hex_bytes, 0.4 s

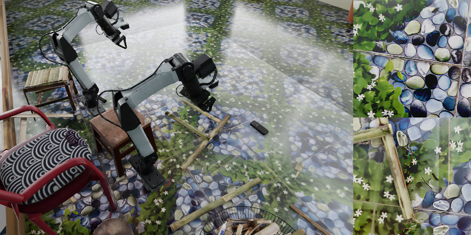R 99 618 703, 33 91 27, 63 1 -78, 98. L -323 610 1217, 36 89 29, 62 1 -78, 98. Camera 1072, 0 71 71, 100 0 0

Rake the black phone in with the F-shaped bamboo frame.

7A47BCA1B82D87E7C60F1800800800800800800000
